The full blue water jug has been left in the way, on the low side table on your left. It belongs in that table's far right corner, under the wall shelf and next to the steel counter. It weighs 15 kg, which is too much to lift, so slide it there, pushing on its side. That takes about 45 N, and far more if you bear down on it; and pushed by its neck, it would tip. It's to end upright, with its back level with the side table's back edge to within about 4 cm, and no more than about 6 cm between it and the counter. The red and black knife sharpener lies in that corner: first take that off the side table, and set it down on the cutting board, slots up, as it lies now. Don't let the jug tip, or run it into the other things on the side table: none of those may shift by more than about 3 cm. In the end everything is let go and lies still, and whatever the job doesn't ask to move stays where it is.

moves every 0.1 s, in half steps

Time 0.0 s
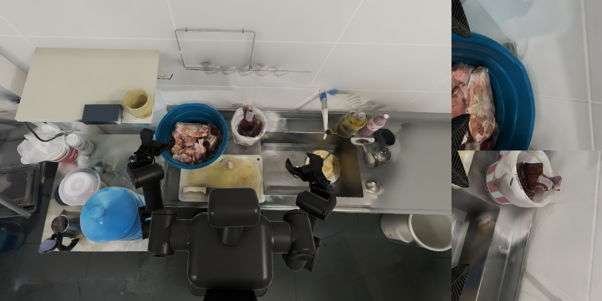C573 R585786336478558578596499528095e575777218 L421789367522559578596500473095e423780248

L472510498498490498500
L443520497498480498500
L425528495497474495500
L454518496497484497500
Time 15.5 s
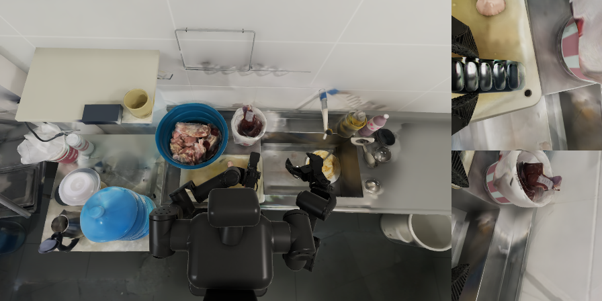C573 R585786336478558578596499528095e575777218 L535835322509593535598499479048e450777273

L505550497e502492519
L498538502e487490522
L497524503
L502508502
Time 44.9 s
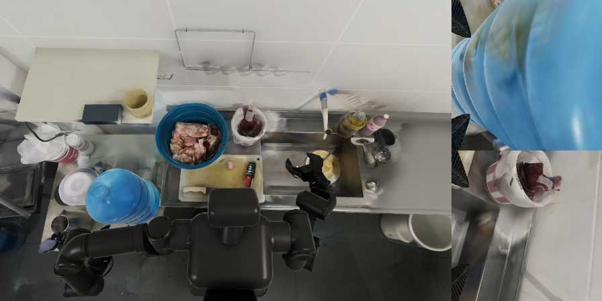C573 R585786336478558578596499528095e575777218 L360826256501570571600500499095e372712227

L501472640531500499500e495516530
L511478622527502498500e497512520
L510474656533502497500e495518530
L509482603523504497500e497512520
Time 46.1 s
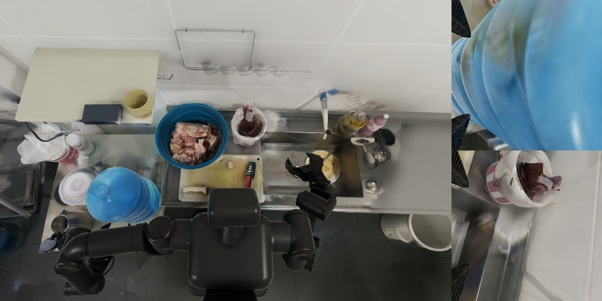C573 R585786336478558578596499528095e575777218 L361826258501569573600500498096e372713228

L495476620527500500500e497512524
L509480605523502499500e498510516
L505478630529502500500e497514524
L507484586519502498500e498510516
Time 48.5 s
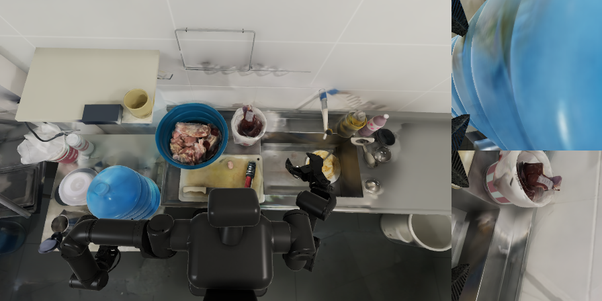C573 R585786336478558578596499528095e575777218 L364826262496568573600500506096e371718239

L497494512e504528538
L497494512e504528538
L497494512e504528538
L497494512e504528538
L497494512e504528538
L497494512e504528538
L497494512e504528538
L497494512e504528538
L497494512e504528538
L497494512e504528538
L497494512e504528538
L498492545510498500500e499494494
L497484612525500499500e499484479
L494476644533500501500e500482473
L492474642533500501500e501488480
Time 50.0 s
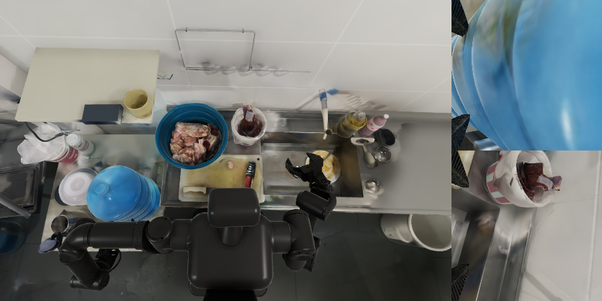C573 R585786336478558578596499528095e575777218 L364827262495568573600499507096e371716236

L491474639531500501500e501496496
L490470635526502502500e497496520
L484472658528500502500e496502534
L493470638526502502500e497494520
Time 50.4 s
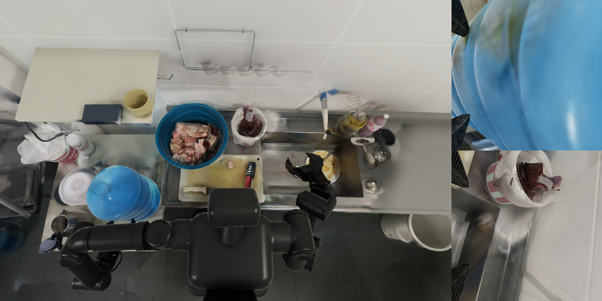C573 R585786336478558578596499528095e575777218 L365827262495567574600499508096e372716233

L492472642526504502500e497494522
L485460648532502503500e497492512
L486460651532502503500e497492512
L490462633528502502500e499488506
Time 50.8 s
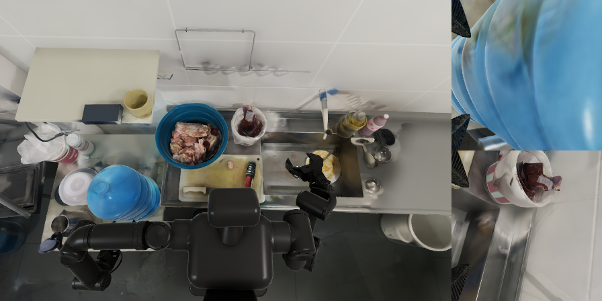C573 R585786336478558578596499528095e575777218 L365828261496568573600498507096e372717234

L481456662536502504500e497490512
L491462629528502502500e498488502
L482454658536502504500e499490506
L488456641532502503500e498488502
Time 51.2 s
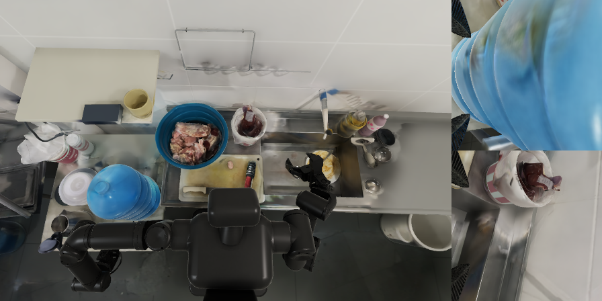C573 R585786336478558578596499528095e575777218 L365828261496569572600498507095e372717235

L484452677540502505500e498490510
L493462621528502504500e498486498
L486454661536502504500e499488504
L492462615526502502500e499486496
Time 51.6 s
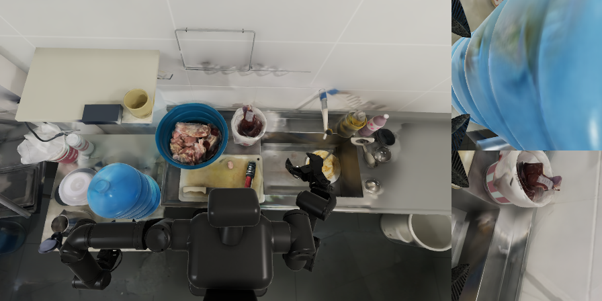C573 R585786336478558578596499528095e575777218 L365828263496568573600499507095e371717235

L488454653534502504500e498488502
L492464609526502502500e499486494
L486456642534500504500e498488498
L490460623528502502500e499486496
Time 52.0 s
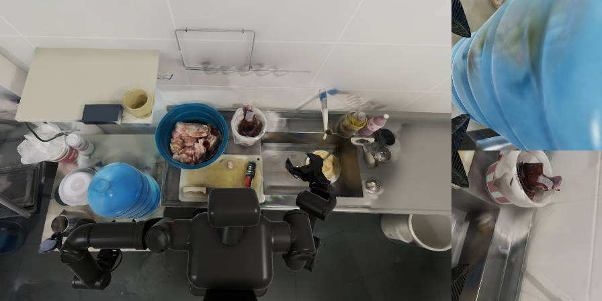C573 R585786336478558578596499528095e575777218 L365828263496568573600498507095e371717236

L485454655536502504500e498488502
L492464605524502503500e500486492
L486456640534500504500e498486498
L491464601524500501500e498486489
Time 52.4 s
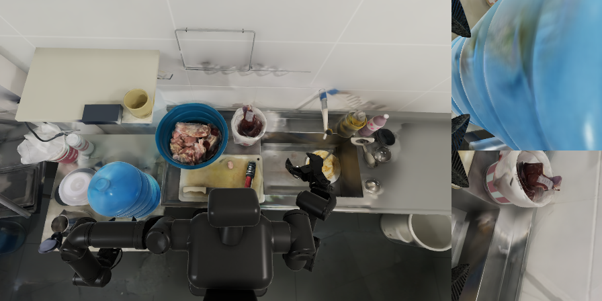C573 R585786336478558578596499528095e575777218 L364828266496567574600499507096e371717237

L488458626530500503500e500486492
L493466595524502501500e499486487
L487458628530500503500e499486494
L490462608526502504500e500486492
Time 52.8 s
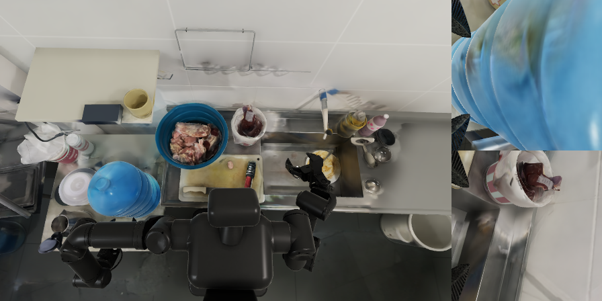C573 R585786336478558578596499528095e575777218 L365828265496567574600498507095e371717236

L487456639532502503500e499486496
L491468592522502503500e498486489
L488460624528502502500e499486494
L492468588520502503500e498484489
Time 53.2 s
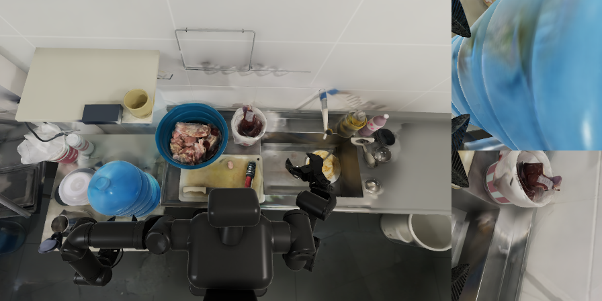C573 R585786336478558578596499528095e575777218 L365828267495566575600499507096e371718237

L487460612526502502500e499484494
L491468584520502503500e499486487
L489462602526502502500e498486489
L492468582520502503500e499486485
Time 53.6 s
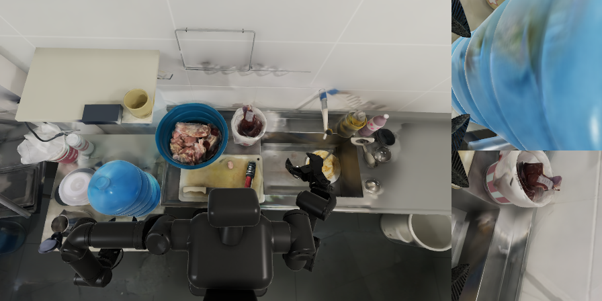C573 R585786336478558578596499528095e575777218 L365828267495566575600499508095e371718237

L486456626530502503500e499484494
L492470582520502503500e499484487
L486460622528504502500e499484494
L492470580518504502500e499484487
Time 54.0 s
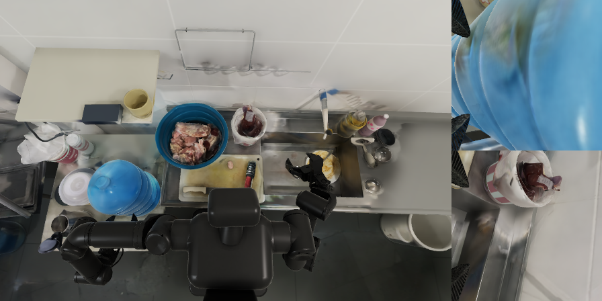C573 R585786336478558578596499528095e575777218 L364827269495565576600499508095e371718237

L490466598522502501500e498484489
L493472576518502502500e499486485
L492478578516504502500e499484487
L486474587518504504500e497496520
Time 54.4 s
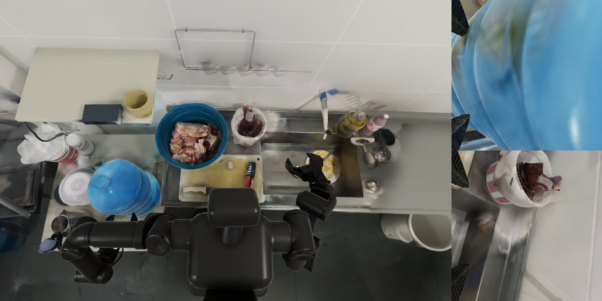C573 R585786336478558578596499528095e575777218 L365827268495564576600498508095e371718237

L500500500500500500500
L500500500500500500500
L501502494
L503504480
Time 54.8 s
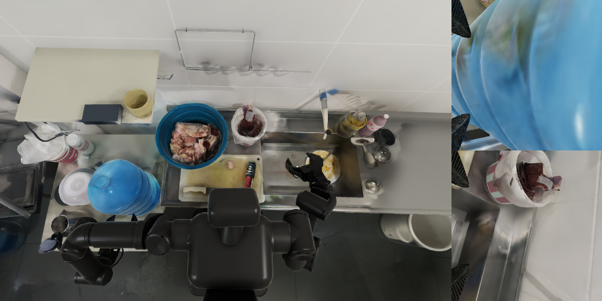C573 R585786336478558578596499528095e575777218 L365826268495564576600498508095e371718237

L501504488
L500504490
L495500503498502502500e499496506
L488490526501504504500e498490518
L488486536503504505500e497490522
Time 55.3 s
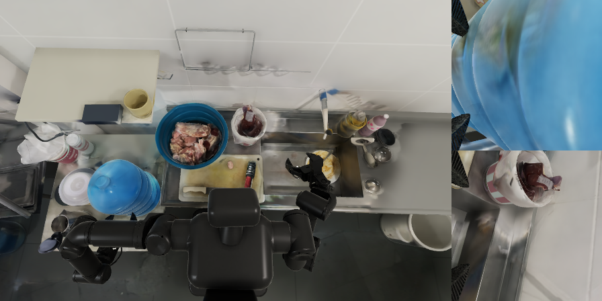C573 R585786336478558578596499528095e575777218 L364826270496565576600500506095e371717238

L493492521e499494512
L496492518
L496492518
L496492518
L496492518
L496492518
L496492518
L496492518
L496492518
L496492518
L496492518
L496492518
L496492518
L496492518
L494490554e499490524
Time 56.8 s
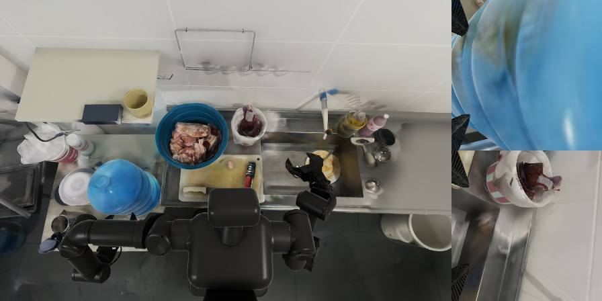C573 R585786336478558578596499528095e575777218 L364826270496566575600500506096e371716239

L491478619508502500500e499468559
L490464650512502501500e499460566
L485466663514502501500e499460567
L490456643520504503500e501472548
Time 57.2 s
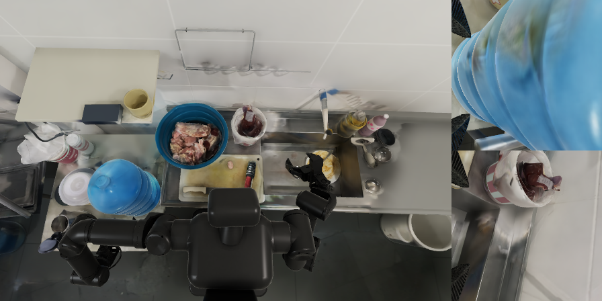C573 R585786336478558578596499528095e575777218 L364828266496571570600499506095e371715241

L476454706526500504500e500460572
L496454643524504501500
L487442663536500504500e502484529
L491450627528500502500
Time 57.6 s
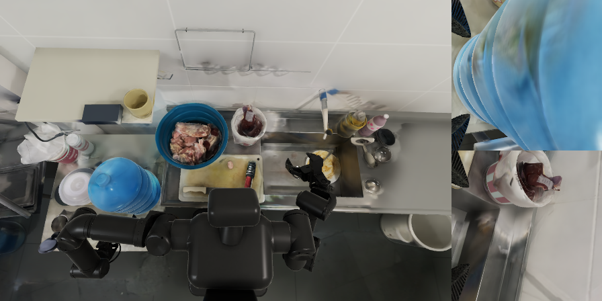C573 R585786336478558578596499528095e575777218 L364829269497574567600499506095e371712245

L483434681540500505500e501484531
L496450624528502502500e500490518
L488434688542500505500e502486527
L495452622528502502500
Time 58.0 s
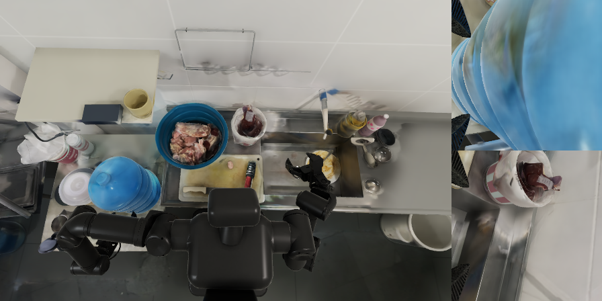C573 R585786336478558578596499528095e575777218 L363829272497573568600499505095e371711247

L488442651536500504500e500492516
L493454613528500502500
L485440663540500505500e502492519
L493456611528502502500
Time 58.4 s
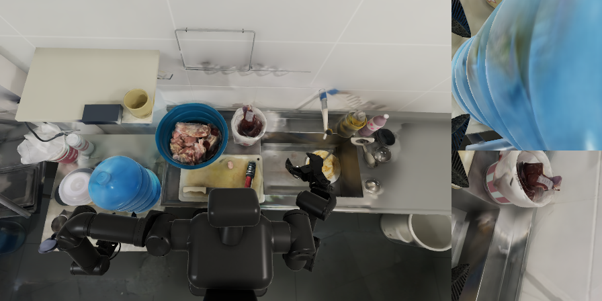C573 R585786336478558578596499528095e575777218 L364828272497573568600499506095e371711247

L487442655538500505500e500494518
L492456607526502504500
L487446649536500504500e502492519
L492458605526502502500
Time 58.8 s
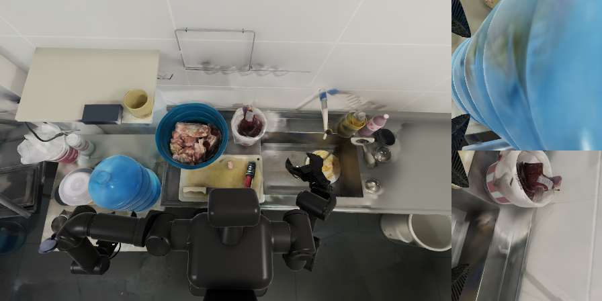C573 R585786336478558578596499528095e575777218 L363828273497572569600499505095e371711247

L488446643534500504500e502494519
L493458603524500503500
L488450624530500505500e500494516
L492460597524502501500
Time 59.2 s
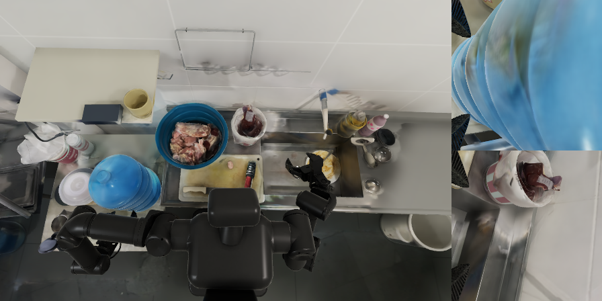C573 R585786336478558578596499528095e575777218 L363828274497572569600499506095e371711247

L489448639534502504500e502494519
L492460597524502503500
L488450633532500505500e502494519
L493462593522502503500
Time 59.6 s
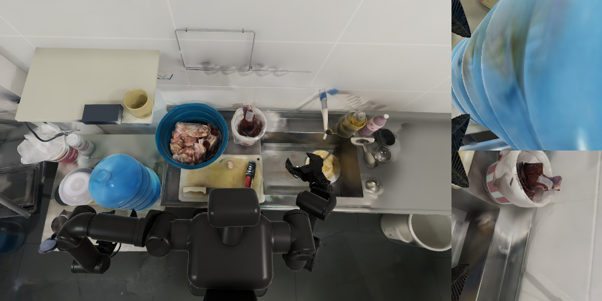C573 R585786336478558578596499528095e575777218 L363827275497571570600499506095e371711247

L490452627530502505500e502494519
L494464591522502503500
L488454623530500505500e500496516
L492464588522502503500
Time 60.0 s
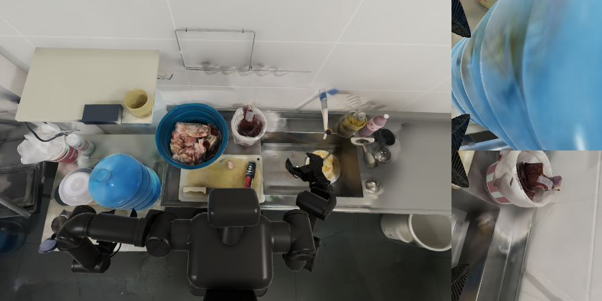C573 R585786336478558578596499528095e575777218 L364827276496571571600499506095e371711247

L489454619528502504500e502496519
L491464586520502503500
L486456614526502504500e502496519
L493466585520502503500
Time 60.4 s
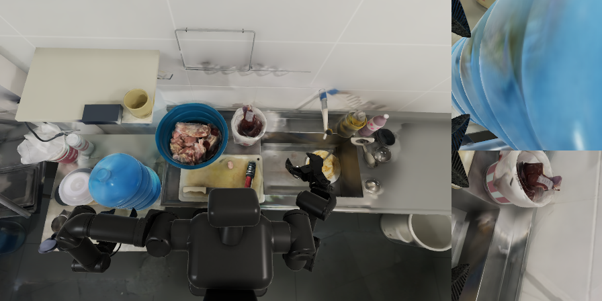C573 R585786336478558578596499528095e575777218 L363827276496570571600499506095e371711247

L489456612526500504500e502498519
L494466581520502503500
L488458608526500504500e502498519
L492466580520502503500
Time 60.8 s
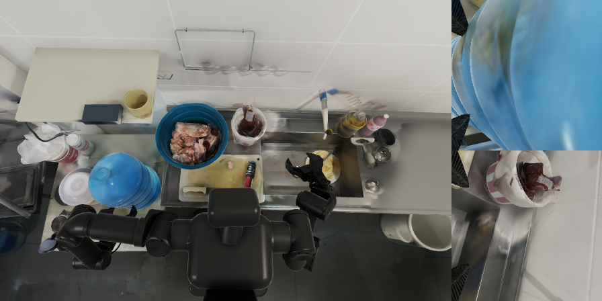C573 R585786336478558578596499528095e575777218 L363827279496569572600500506096e371711247

L496466573518502502500
L494466572518502502500
L496466573518502502500
L500500500500500500500
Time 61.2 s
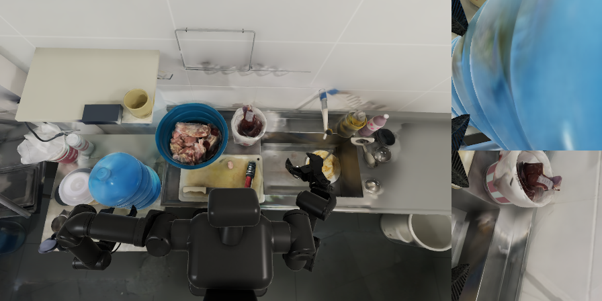C573 R585786336478558578596499528095e575777218 L363827279496569572600500506096e371711248

hold
L500496508
L498496508
L497494512502502500500e500498502
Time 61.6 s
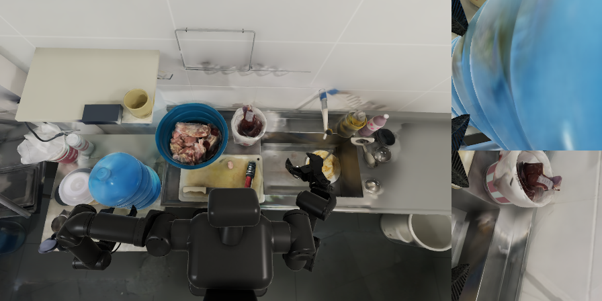C573 R585786336478558578596499528095e575777218 L363827279496569572600500506096e371711248

L492488517504508501500e501496506
L490486518504510501500e501496506
L492488519504506501500e501496504
L497490520
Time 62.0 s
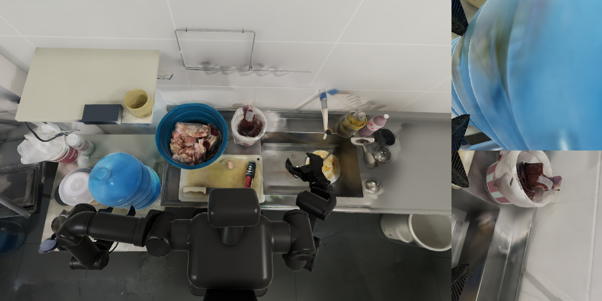C573 R585786336478558578596499528095e575777218 L362826279499570572600500502096e371711248

L498490518
L498490518
L498490518
L500490518
L500490518
L498492518
L498492518
L500490518
L500490518
L498492518
L498492518
L500490518
L498486555508502502500e501492513
L495474620514502501500e504476536
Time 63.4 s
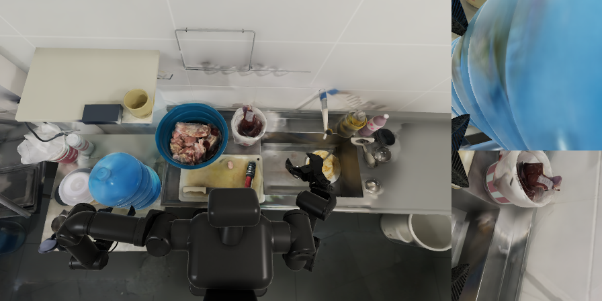C573 R585786336478558578596499528095e575777218 L362826278499571571600500502096e371710249

L498466662518502502500e506468546
L500500500500500500500
L500500500500500500500
L499500512506500499500
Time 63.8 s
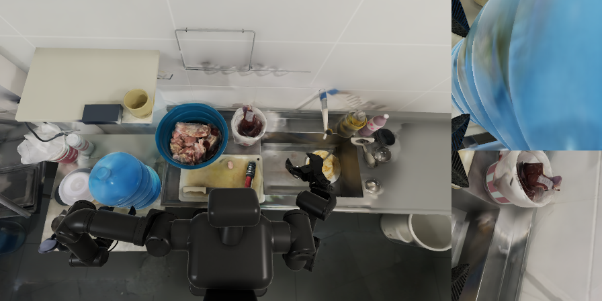C573 R585786336478558578596499528095e575777218 L362828278499574568600499502095e371709251

L498500510
hold
hold
hold
L501492506e501496504
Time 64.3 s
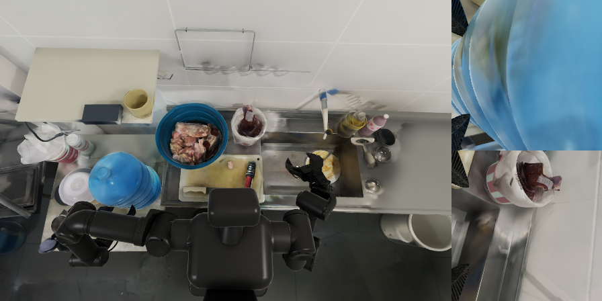C573 R585786336478558578596499528095e575777218 L362828279500573569600499502095e371709250

L501480515502500500500e501488515
L500476518e502486517
L500482518e502492511
L500488516
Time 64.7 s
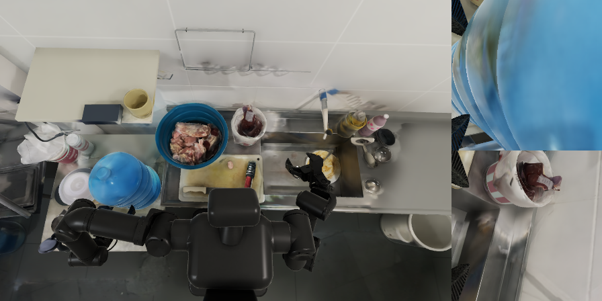C573 R585786336478558578596499528095e575777218 L362826279499574568600499502096e371707252

L500490516
L500490516
L500490516
L500490516
L500490516
L500490516
L500490516
L500490516
L500490516
L500490516
L500490516
L500490516
L498486553512500503500e501498504
L497472620522502503500e503492513
L498464653528502502500e502490517
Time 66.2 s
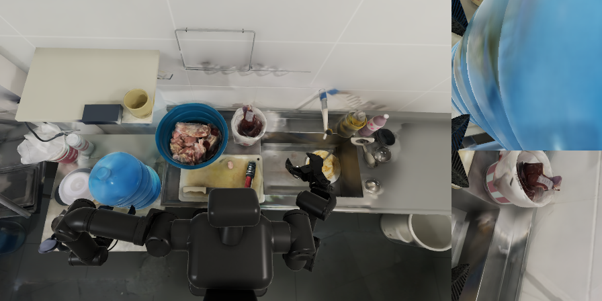C573 R585786336478558578596499528095e575777218 L362828279499575566600500502096e371707252

L498456664533502501500e504490519
L500452646531502501500
L496444698540502503500e503488521
L498448643532502503500
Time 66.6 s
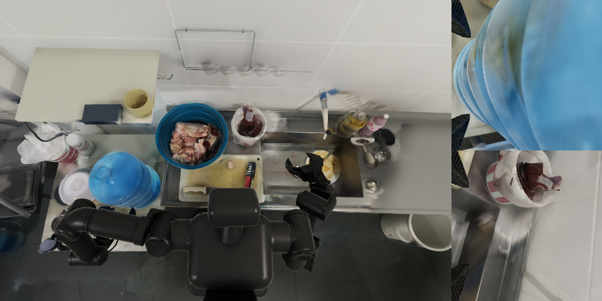C573 R585786336478558578596499528095e575777218 L362829278499577564600500502096e371707252

L496436688542502503500e504490519
L497446637533502501500
L497434682543502502500e502492519
L498446633532502503500e503494515
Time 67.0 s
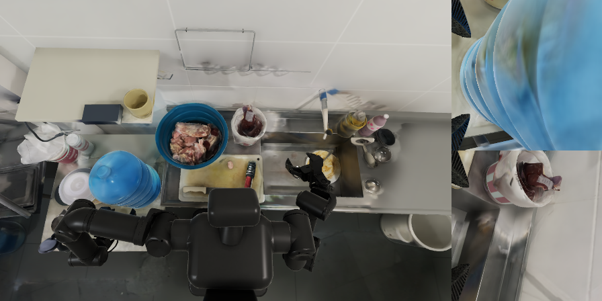C573 R585786336478558578596499528095e575777218 L362830277499577564600500502095e371707252

L493428700547502502500e503492521
L499446631531504501500e503492515
L497424713549504503500e503490523
L500448633530504503500
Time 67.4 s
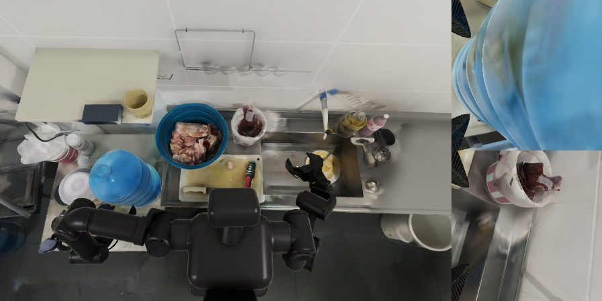C573 R585786336478558578596499528095e575777218 L362829280500576565600499501095e371707252

L494434669540502503500e502492517
L497446622530502503500
L495432667540502503500e502492517
L496448618528502502500
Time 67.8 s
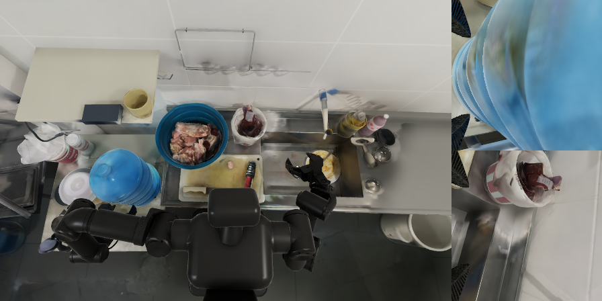C573 R585786336478558578596499528095e575777218 L362829281500575566600499501095e371707252

L492434660538502503500e502492519
L497448614528502502500
L492436654538500503500e502494519
L495450610528502502500
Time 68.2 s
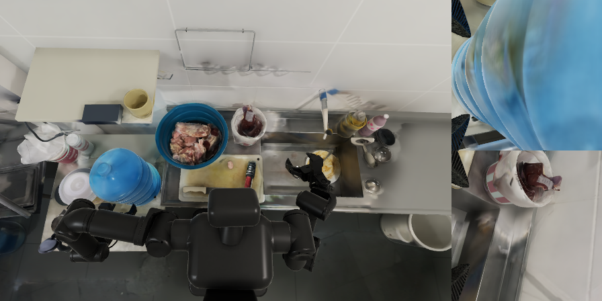C573 R585786336478558578596499528095e575777218 L363829282500575567600499501095e371707252

L491436648536500504500e503494521
L496452606526502502500e504496519
L494440636532502503500e503494521
L498454600524502503500
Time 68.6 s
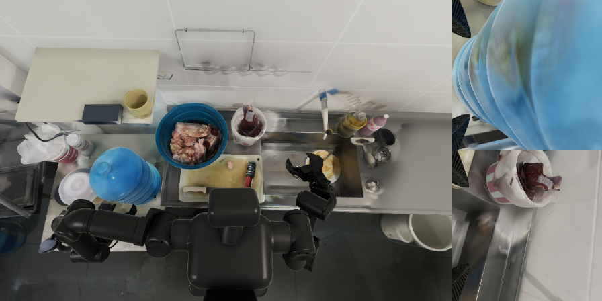C573 R585786336478558578596499528095e575777218 L362829283500574567600499502095e371707252

L490434650536502504500e503492523
L498452600524502501500e502494519
L494436651536502502500e503492523
L500454600524502501500
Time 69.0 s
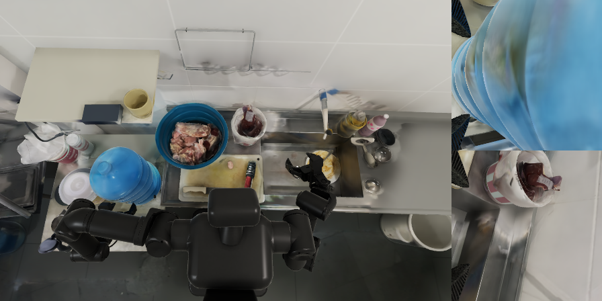C573 R585786336478558578596499528095e575777218 L362828284500574568600499501095e371707252

L494440636532502503500e504492519
L499454596524502503500
L493444621530500503500e504494519
L496456591522502501500
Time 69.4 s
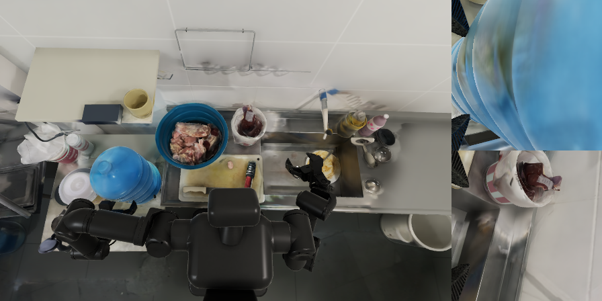C573 R585786336478558578596499528095e575777218 L363828286500573569600499501096e371706252

L489448610528500502500e503496521
L492450605526500502500e503496521
L496460587520502503500
L488442633530500503500e503492521
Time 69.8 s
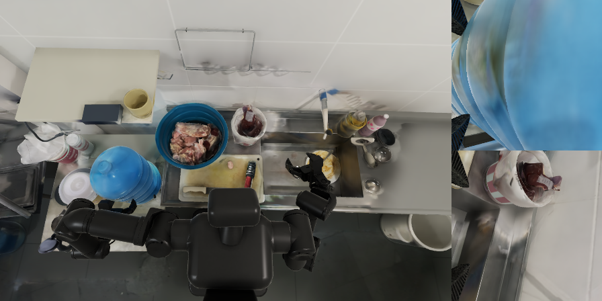C573 R585786336478558578596499528095e575777218 L362828286500573569600499501095e371706252

L495458587520502503500
L491448613528500502500e504496519
L495460585522500503500e502498517
L489446621530500503500e503496521
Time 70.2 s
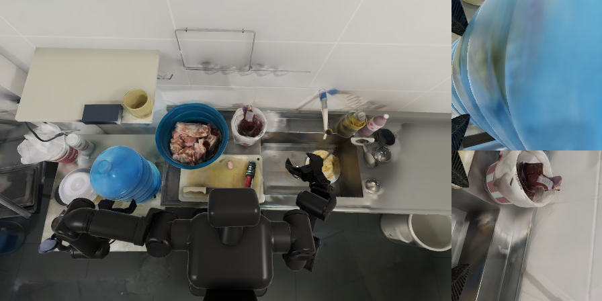C573 R585786336478558578596499528095e575777218 L363828286500573569600499501095e371707252

L497460584520500501500
L490448615528500502500e504494519
L495460583520502503500
L491448611526500504500e503494521
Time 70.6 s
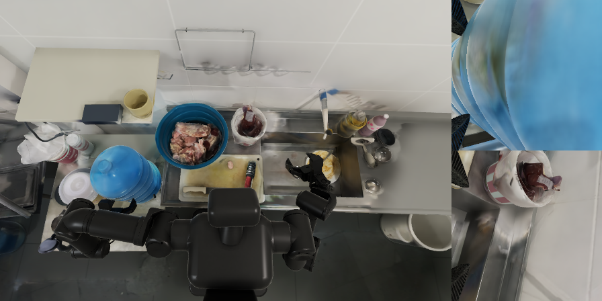C573 R585786336478558578596499528095e575777218 L363828287500572569600499501095e371706252

L494468562514502503500e502490511
L486468552510506502500e503484521
L490486506498508502500e504486519
L486478524502508502500e503484521
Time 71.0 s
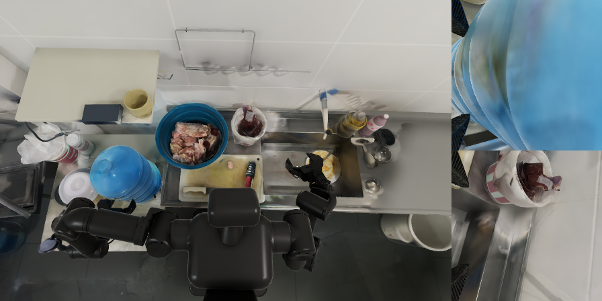C573 R585786336478558578596499528095e575777218 L362826287502573569600499498095e371706253

L492486519
L495494511
L495494511
L495494511
L497494512
L497494512
L496494509
L496494509
L497494512
L497494512
L498494510
L498494510
L495494511
L497490549508500500500e501496504
L500476619520500501500e502494509
